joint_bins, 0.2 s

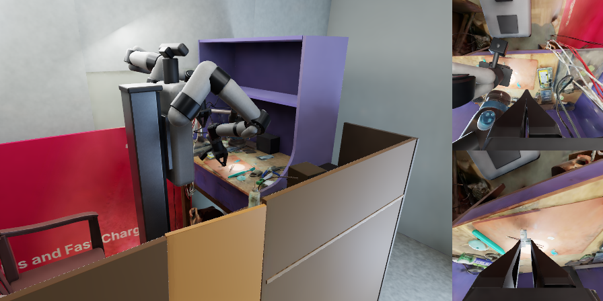R joints -48 17 -96 -111 -65 30 -82, 292 82 41, 29 -8 -95, 33 94 2, 17. L joints -71 97 -74 -144 -44 -46 -54, 244 196 231, 12 -1 -99, 4 100 0, 0. Camera -506 -1025 613, 56 76 -34, 81 -59 0

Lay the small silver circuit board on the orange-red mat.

132 115 129 139 127 127 127 0 128 128 128 128 128 128 128 0
